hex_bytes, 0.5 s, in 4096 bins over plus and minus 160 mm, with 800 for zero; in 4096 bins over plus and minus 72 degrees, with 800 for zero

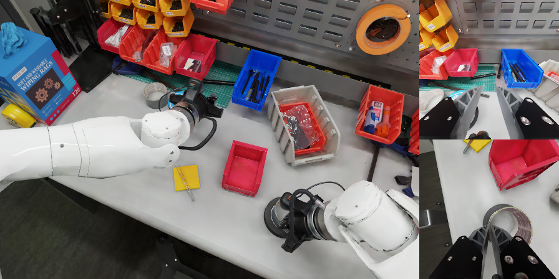R 193 699 163, -25 95 20, 62 0 78, 3. L -7 607 513, 33 47 82, 93 -1 -37, 26. Camera 772, 0 86 51, 100 0 0

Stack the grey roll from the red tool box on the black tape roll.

8018008008017FE801FFFA0456DB7B7D581581AAF3
